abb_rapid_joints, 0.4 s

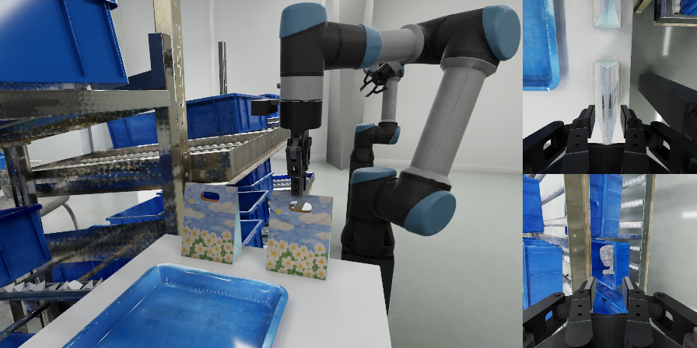R joints -88 -107 100 -81 -134 183, 21 -240 334, 69 0 -72, -72 0 -69, 32. L joints -136 -110 117 -96 -90 44, 153 933 172, -1 -1 -100, 0 -100 1, 30. Camera 59 1494 346, 28 -92 -26, -96 -29 0
T_ROB_R: MoveAbsJ [-87.7,-106.9,100.5,-81.4,-133.6,183.2], vmax, fine, tool0;
T_ROB_R: g_MoveTo 31.6;
T_ROB_L: MoveAbsJ [-136.2,-110.2,116.6,-96.0,-90.0,43.7], vmax, fine, tool0;
T_ROB_L: g_MoveTo 30.4;

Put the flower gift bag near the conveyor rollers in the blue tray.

T_ROB_R: g_MoveTo 31.5;
T_ROB_L: MoveAbsJ [-145.7,-103.6,107.6,-93.9,-90.1,34.2], vmax, fine, tool0;
T_ROB_L: g_MoveTo 37.3;
